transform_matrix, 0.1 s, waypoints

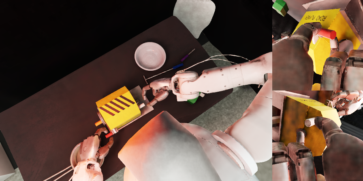R 311 -119 152, -20 74 -64, -84 21 50, 32, tips -54 -72 197, -50 -113 198, -28 -77 96, -8 -81 89, 10 -88 81. L 301 121 108, 4 -64 -77, 100 6 0, 27, tips -52 75 195, -50 110 194, -29 79 95, -10 81 92, 9 87 81. Camera 188 45 1038, 22 -17 -96, -61 -79 0
right matrix: -0.501 -0.842 -0.198 0.311 -0.641 0.207 0.739 -0.119 -0.582 0.497 -0.644 0.152; gripper: 0.032; thumb: -0.054 -0.072 0.197; index: -0.050 -0.113 0.198; middle: -0.028 -0.077 0.096; ring: -0.008 -0.081 0.089; little: 0.010 -0.088 0.081
left matrix: -0.045 0.998 0.036 0.301 0.770 0.058 -0.635 0.121 -0.636 -0.001 -0.771 0.108; gripper: 0.027; thumb: -0.052 0.075 0.195; index: -0.050 0.110 0.194; middle: -0.029 0.079 0.095; ring: -0.010 0.081 0.092; little: 0.009 0.087 0.081

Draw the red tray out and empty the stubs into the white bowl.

right matrix: -0.492 -0.849 -0.195 0.311 -0.645 0.205 0.736 -0.118 -0.585 0.487 -0.648 0.152; gripper: 0.034; index: -0.050 -0.112 0.198
left matrix: -0.037 0.999 0.028 0.302 0.769 0.047 -0.637 0.133 -0.638 -0.002 -0.770 0.115; gripper: 0.030; thumb: -0.052 0.076 0.195; index: -0.050 0.109 0.194
